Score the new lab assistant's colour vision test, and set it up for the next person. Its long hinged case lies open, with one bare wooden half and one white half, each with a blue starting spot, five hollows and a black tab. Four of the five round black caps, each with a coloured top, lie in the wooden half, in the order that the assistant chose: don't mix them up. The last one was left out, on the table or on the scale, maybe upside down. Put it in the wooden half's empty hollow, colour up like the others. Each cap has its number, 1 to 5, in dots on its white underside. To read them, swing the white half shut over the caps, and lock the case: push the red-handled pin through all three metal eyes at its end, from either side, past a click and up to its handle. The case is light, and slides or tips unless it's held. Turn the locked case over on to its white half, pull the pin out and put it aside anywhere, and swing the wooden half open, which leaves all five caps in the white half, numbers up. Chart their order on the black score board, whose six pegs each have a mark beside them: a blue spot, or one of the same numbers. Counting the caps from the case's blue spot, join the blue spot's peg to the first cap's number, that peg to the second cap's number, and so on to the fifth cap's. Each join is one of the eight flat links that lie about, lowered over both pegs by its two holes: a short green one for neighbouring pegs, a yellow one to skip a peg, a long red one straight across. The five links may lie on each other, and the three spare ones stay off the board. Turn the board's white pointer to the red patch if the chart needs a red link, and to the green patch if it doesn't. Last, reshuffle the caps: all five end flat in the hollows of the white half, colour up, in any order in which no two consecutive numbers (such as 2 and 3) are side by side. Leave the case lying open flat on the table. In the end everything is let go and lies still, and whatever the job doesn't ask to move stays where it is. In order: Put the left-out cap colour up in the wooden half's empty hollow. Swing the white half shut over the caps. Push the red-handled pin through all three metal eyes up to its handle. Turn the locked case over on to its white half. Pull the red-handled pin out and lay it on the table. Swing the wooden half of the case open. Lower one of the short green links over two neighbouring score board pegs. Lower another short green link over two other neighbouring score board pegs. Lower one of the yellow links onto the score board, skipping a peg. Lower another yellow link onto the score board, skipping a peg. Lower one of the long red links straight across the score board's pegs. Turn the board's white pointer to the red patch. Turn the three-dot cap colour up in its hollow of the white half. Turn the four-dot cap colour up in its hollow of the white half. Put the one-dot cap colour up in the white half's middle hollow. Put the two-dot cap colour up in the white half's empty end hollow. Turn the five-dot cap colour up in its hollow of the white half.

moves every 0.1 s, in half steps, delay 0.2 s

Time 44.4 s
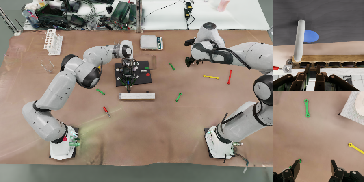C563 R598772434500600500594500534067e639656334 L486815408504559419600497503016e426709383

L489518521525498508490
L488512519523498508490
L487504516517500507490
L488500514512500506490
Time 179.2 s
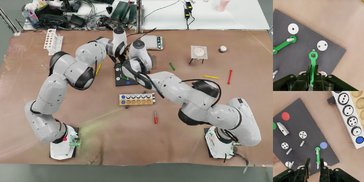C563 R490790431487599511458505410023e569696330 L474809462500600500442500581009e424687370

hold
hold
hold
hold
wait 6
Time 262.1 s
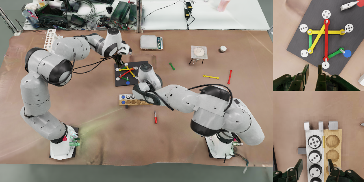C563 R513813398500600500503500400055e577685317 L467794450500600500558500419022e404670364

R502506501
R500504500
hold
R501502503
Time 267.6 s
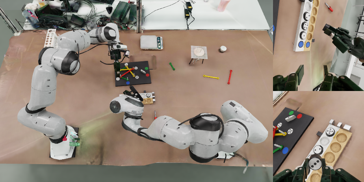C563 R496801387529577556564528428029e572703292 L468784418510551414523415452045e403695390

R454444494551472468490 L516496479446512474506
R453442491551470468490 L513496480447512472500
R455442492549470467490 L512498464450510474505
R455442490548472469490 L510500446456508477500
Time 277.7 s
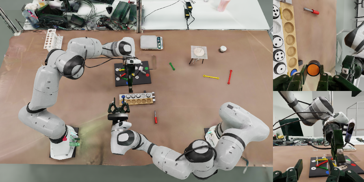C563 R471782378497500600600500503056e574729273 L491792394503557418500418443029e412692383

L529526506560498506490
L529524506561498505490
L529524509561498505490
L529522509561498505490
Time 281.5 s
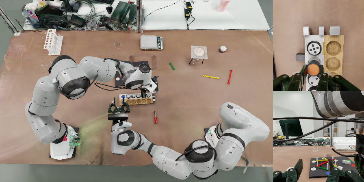C563 R471782378497499600600500503056e575730273 L513815399499600500506500400029e425679356

L506514501
L506518501
L506520501
L505516503
L505510503
L506504505
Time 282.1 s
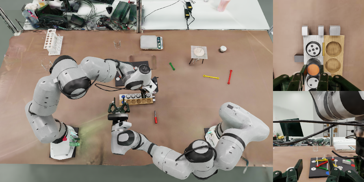C563 R471782378497499600600500503056e575730273 L513817399500600500506500400029e426680357

L506500505
L507498504
L507498504
L505500503
hold
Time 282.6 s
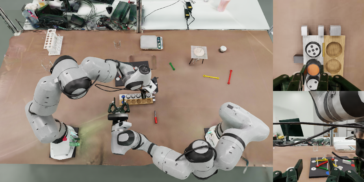C563 R471782378497499600600500503056e575730273 L513818399500600500506500400029e426680357

hold
hold
hold
hold
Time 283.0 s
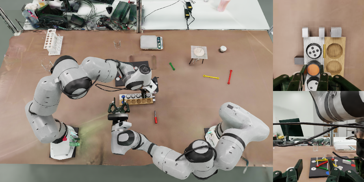C563 R471782378497499600600500503056e575730273 L513818399500600500506500400029e427681357

hold
hold
hold
L500502500
hold
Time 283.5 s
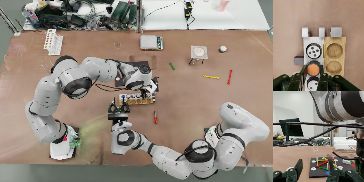C563 R471782378497499600600500503056e575730273 L513818399500600500506500400029e427681357

L500504500
L500504500500500500526
L500504500500500500526
L502504501500500500526
L500502500500500500519
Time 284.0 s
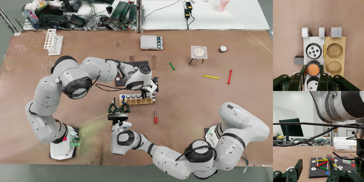C563 R471782378497499600600500503056e575730273 L513818399500600500506500400032e427681357

L500502500500500500507
hold
hold
hold
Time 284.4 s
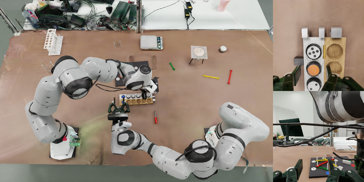C563 R471782378497499600600500503056e575730273 L514819399500600500506500400055e427681357

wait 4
L499486502
L499472502
L471462499
L439454495
L437460492
L414468487
L409476484
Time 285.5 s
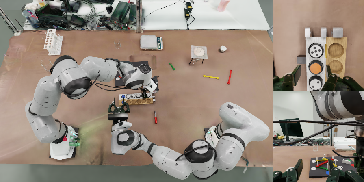C563 R471782378497499600600500503056e575730273 L513816400500600501507501400055e426680357

L409484484
L415488485
L435486486500506496500
L450496488500506496500
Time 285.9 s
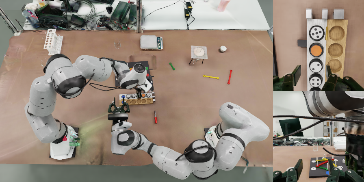C563 R471782378497499600600500503056e575730273 L503815399498600500508501400055e421675355

L465502489500506496500
L472508490499506497500
L476510494
L479508496
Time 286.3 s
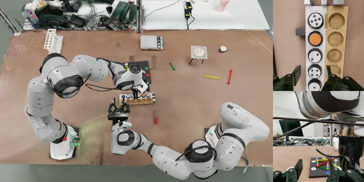C563 R471782378497499600600500503056e575730273 L497816398498600500508501400055e418673355

L483510498
L485514499
L488518498
L489514499
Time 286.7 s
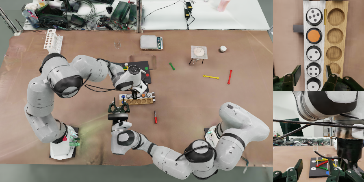C563 R471782378497499600600500503056e575730273 L496817398498600500508500400055e418673355

L491510500
L491506500
L493502501
L493500501
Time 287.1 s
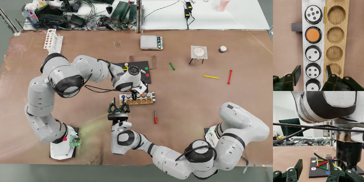C563 R471782378497499600600500503056e575730273 L496819398498600500507500400055e419673355

L493500501
L491500500
L492500498
L493498496
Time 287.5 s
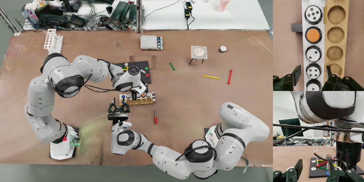C563 R471782378497499600600500503056e575730273 L495819398499600500506501400055e419673355

L498496495
L501494494
L501494494
L500494496
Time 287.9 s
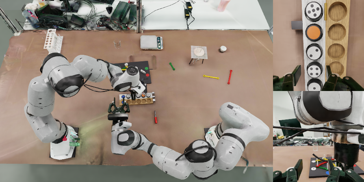C563 R471782378497499600600500503056e575730273 L494820399499600500505500400055e419673356

L499494497
L498494499
L498496499
hold
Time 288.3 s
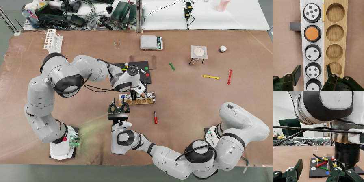C563 R471782378497499600600500503056e575730273 L495820398500600500505500400055e419673356

hold
hold
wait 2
L500500500500498500460
L500500500500498500460
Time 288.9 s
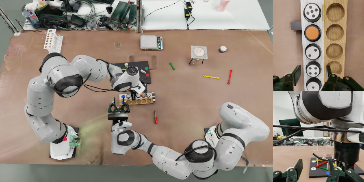C563 R471782378497499600600500503056e575730273 L495819398500600500505500400055e418673356

L500486500500498500460
L500474500500498500461
L496444500494498499471
L492420498488498501471
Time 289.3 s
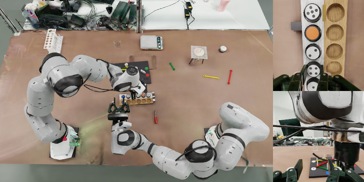C563 R471782378497499600600500503056e575730273 L495819398500600501505501400029e417672355

L484420496473500500471
L479432496461502498490
L480450499453502496490
L485464503448502496490
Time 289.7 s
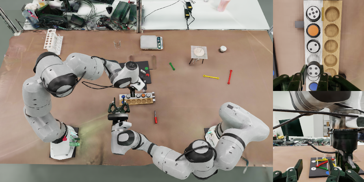C563 R471782378497499600600500503056e575730273 L492809397499600493506494400029e413669354

L489474503446502495490
L497476501445502494490
L504480502443502493490
L510484503443500493490
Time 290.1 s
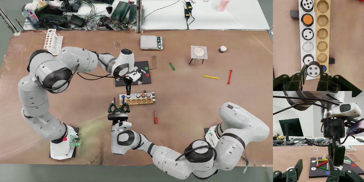C563 R471782378497499600600500503056e575730273 L485802397499595470506470405029e407668358

L511486506444500491490
L512486506444500491490
L510486507442500490490
L509482509442500490490
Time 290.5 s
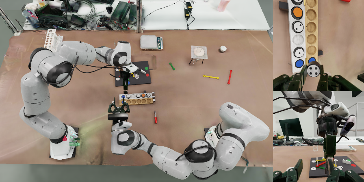C563 R471782378497499600600500503056e575730273 L481796396499584445506446416029e406672365

L508482511442500490490
L510482512442500490490
L510482512442498490490
L509484514442498490490
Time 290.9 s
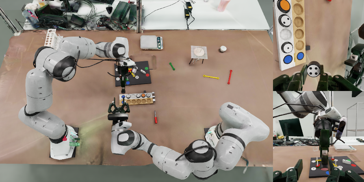C563 R471782378497499600600500503056e575730273 L477792395499566425505425434029e406680375

L506484514442498490490
L503484515442498490490
L503484515444498491490
L502484517444498491490
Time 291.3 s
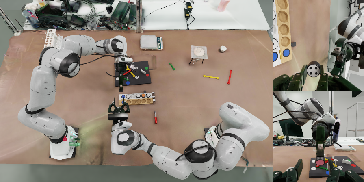C563 R471782378497499600600500503056e575730273 L474787395500543410504410457029e406691385

L503484508443498493490
L500484500442496495490
L507494490457496496490
L515504485472496497490
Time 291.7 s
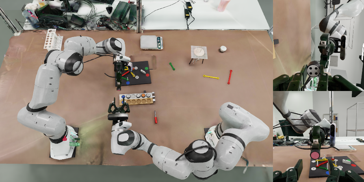C563 R471782378497499600600500503056e575730273 L470781394500517401501401483029e405703393

L518506482485496499490
L520502483491496500490
L516500481493496501490
L513502480495496502490
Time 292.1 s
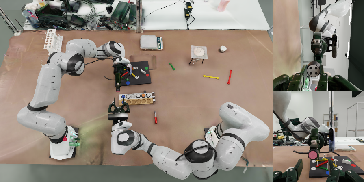C563 R471782378497499600600500503056e575730273 L469781392500503400500400497029e405710396

L512502477495494502490
L512502477495494502490
L512504481496494503490
L513506489499494502490
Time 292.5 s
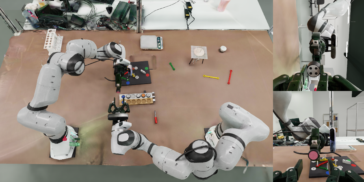C563 R471782378497499600600500503056e575730273 L470781390499501400499400499029e405709396

L515506492499494502490
L514508494500492500490
L514508494500492500490
L514508494500492500490
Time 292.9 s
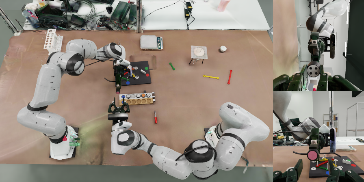C563 R471782378497499600600500503056e575730273 L469780389499500400500400500029e405709396

L511508497
L505504498
hold
hold
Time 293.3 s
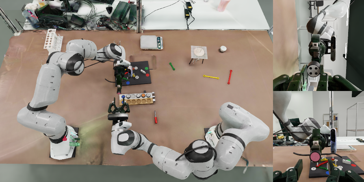C563 R471782378497499600600500503056e575730273 L471781388501500400499400500029e405708395

hold
hold
hold
hold
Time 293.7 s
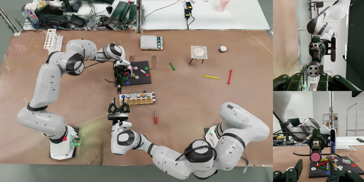C563 R471782378497499600600500503056e574730273 L471781388502500400500400500029e405708395

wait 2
R500500509
R498500517
R497500528
R496498534
R497496532
R496496529
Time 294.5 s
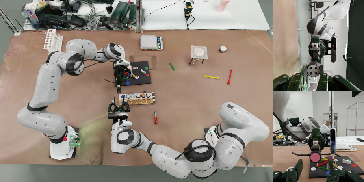C563 R471782380497500600600500503056e574730274 L471781388502501400500400499029e405708395

R496496525
R497496523
R496496516
R497494510
